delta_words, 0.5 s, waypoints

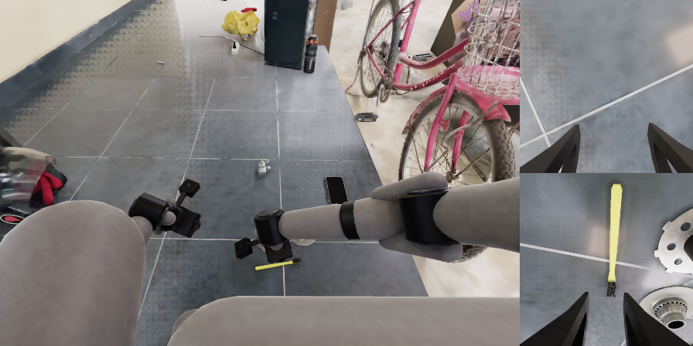R 58 689 344, 17 98 2, -18 1 98, 28. L -207 647 427, 19 88 43, 91 1 -42, 55. Base. Camera 768, 0 72 70, 100 0 0

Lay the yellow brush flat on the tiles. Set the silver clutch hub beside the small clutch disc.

R right 57 up 34 away 14 tipnear 1 cw 1 tipleft 6 open 1 L right 0 open 1
